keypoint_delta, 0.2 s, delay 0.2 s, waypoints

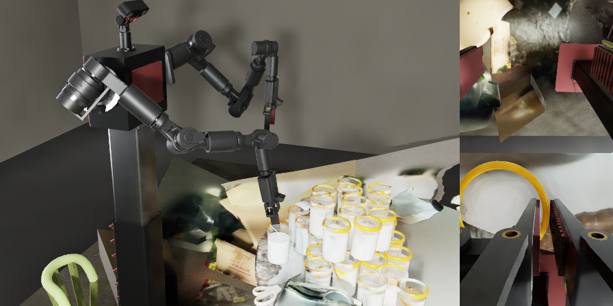R 175 940 1759, 20 98 -6, -34 1 -94, 9. L 179 707 2279, -3 100 -1, -30 -2 -95, 86. Camera 959, 0 34 94, 100 0 0

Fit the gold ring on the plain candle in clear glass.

R497475498498499493504499509 L500500500501499500501499500
